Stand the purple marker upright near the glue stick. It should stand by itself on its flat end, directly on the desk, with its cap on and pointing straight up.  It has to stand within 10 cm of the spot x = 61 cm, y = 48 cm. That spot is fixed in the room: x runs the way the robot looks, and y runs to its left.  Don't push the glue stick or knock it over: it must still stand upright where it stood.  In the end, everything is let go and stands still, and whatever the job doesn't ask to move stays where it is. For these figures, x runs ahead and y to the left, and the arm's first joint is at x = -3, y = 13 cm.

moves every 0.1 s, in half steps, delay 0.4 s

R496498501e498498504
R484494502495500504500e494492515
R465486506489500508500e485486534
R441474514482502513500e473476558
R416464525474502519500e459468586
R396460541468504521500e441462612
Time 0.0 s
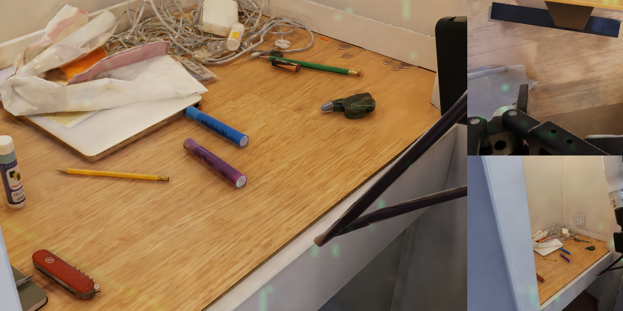C534 R552558337528595485421514440088e620457273

R383460557462506523500e423462635
R374464579460508523500e405468653
R371474604458510521500e389478668
R371486629460512520500e373492677
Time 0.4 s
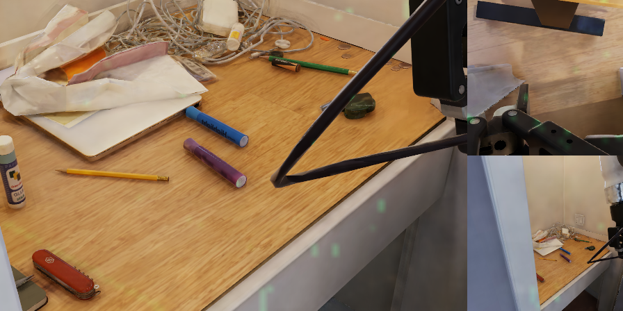C534 R546555338522596480420506441088e618455278

R377504649463514518500e360512680
R384524669465516514500e349532678
R396544685473516510500e339554673
R407564697479516506500e335576663
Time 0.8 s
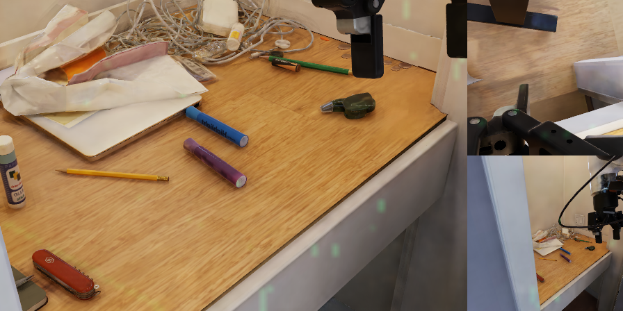C534 R530550349507593464418486445088e608451296

R419582703488512501500e334598652
R431594701496508495500e335618636
R439602693504502492500e339634618
R447606680509496488500e348646601
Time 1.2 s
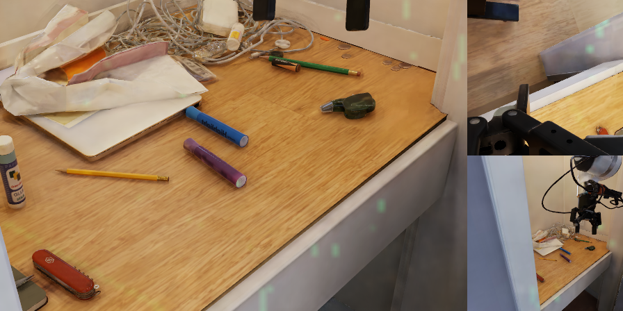C534 R515554373495588452414471457088e590454318

R451604664515490486500e359656583
R452600646520484483500e373662567
R451596624521478482500e387662552
R448588601522472479500e401660541
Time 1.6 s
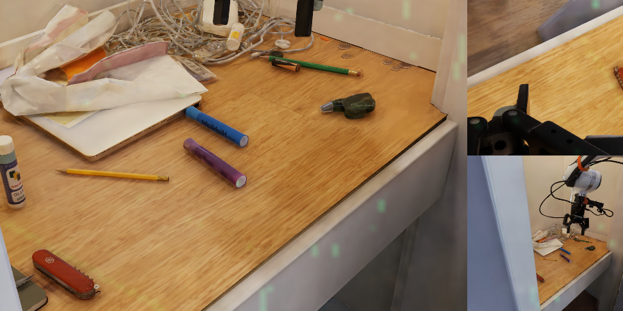C534 R508568401491588452411471464088e570467336

R447582580520468480500e418654531
R448576561519466478500e432642523
R452566543516466481500e449628518
R460556530512470483500e461610514
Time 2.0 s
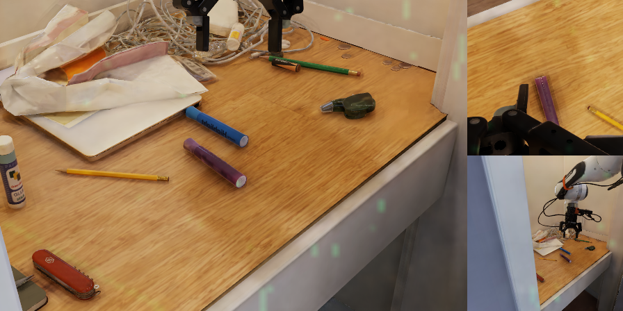C534 R502583421499592461411481458088e553486344

R467542520509474488500e474588512
R478526514506482491500e487564512
R487510510501488494500e495542514
R493498508499492498500
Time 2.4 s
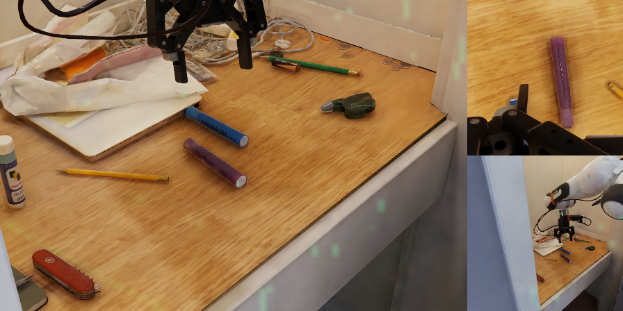C534 R496595429513595471417494445088e543503347

R498492507
R499492506
R500492503
R498494501
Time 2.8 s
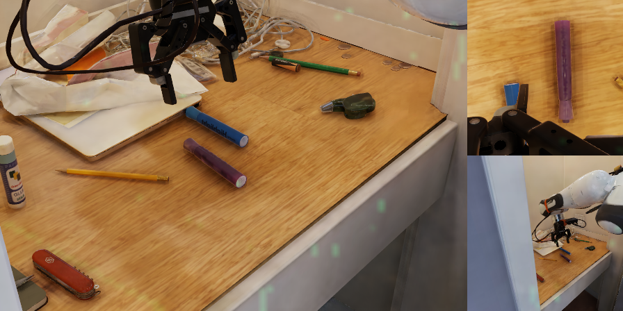C534 R492600430520595477422501438088e540512347

R500496503
hold
hold
hold
